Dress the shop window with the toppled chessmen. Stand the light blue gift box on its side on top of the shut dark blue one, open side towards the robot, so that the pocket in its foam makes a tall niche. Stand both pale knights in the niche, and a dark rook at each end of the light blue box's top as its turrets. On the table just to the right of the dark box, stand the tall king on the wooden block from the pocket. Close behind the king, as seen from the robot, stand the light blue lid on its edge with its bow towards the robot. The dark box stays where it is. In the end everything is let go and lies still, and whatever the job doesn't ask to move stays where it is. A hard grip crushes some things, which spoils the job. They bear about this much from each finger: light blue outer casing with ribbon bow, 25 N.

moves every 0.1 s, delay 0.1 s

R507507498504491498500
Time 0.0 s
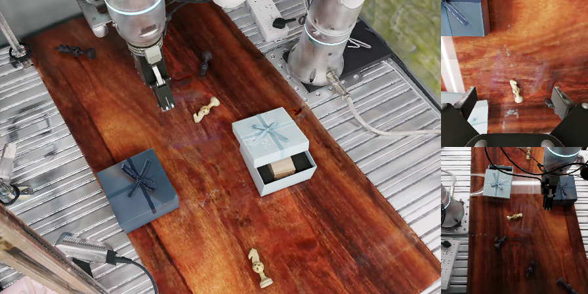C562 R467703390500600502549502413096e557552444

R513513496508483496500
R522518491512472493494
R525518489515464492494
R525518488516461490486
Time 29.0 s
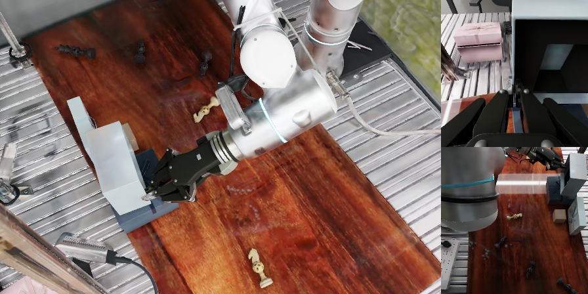C562 R463709329417546468537501407003e491597455

R496520500499501501497
R498512498e501498485
R499505498e504493489
hold
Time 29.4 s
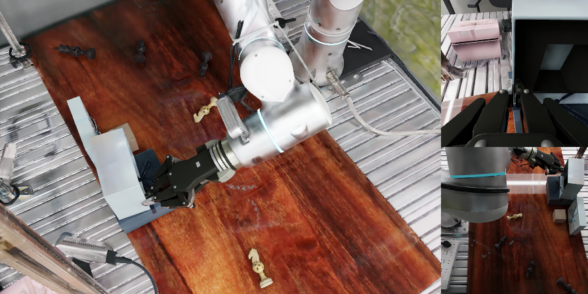C562 R461716329416545468535500406003e490599449

hold
hold
hold
hold
hold
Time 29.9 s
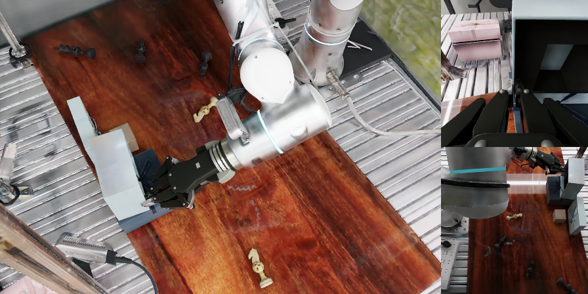C562 R461716328416544468536500407003e491598448

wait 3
R500501500
R500502500
R500502500
R500503500e506491492
R501503500e507488490
R500500500500500500497
R500500500
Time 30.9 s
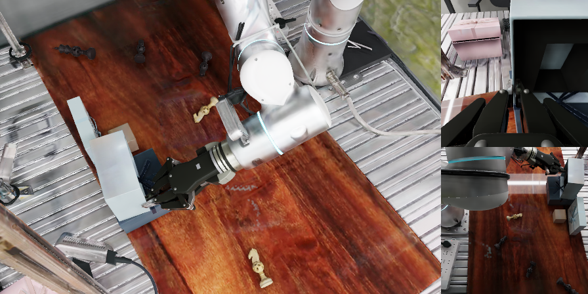C562 R462717328416545468535500407003e492596446

hold
hold
R500500500500500500514
R500500500500500500513
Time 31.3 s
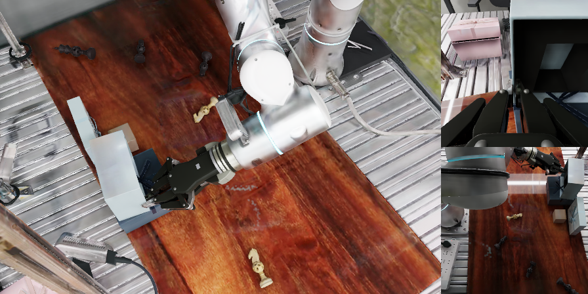C562 R461717328416545468535500406003e492595445

R500499500500500500513
R500498500e506491495
R506495501e509486495
R510490502500499502500
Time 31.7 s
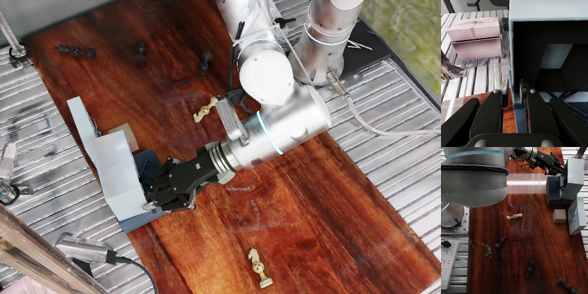C562 R462717328416545469535499406016e493593445

R522487506501499500500
R529483510502499498500
R526483519507501492500
R519489530513505485500e528468533
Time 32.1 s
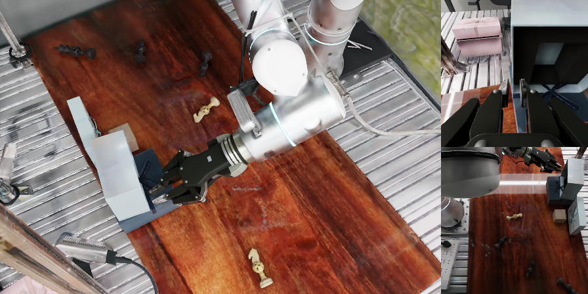C562 R469713333418549471535503406016e498587448

R515492539515505479506e534468544
R515494543517502476506
R511498549517502474510
R512498546515500473505
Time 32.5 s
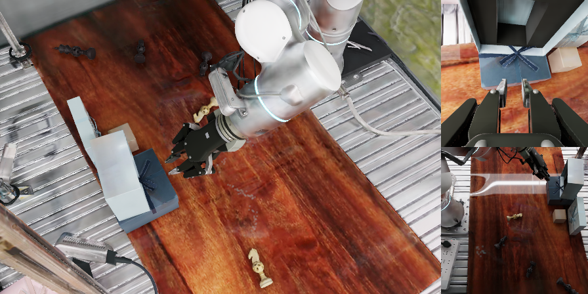C562 R476716353439579494534519408022e509577464

R511498544513498472508
R510500544513497471500
R509503547512496470508e495512520
R509505547511496469505e487517514
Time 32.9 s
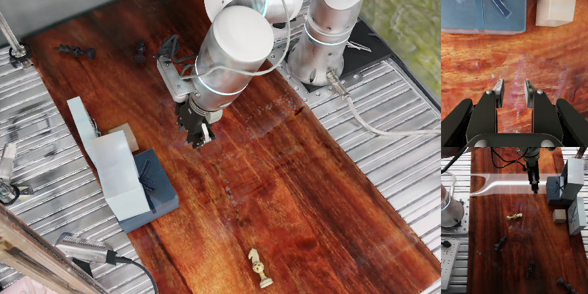C562 R484720375479597513550522416030e513578477

R507506552511496470506
R509508552510495468500
R513512549508494472500
R514517545505494476500
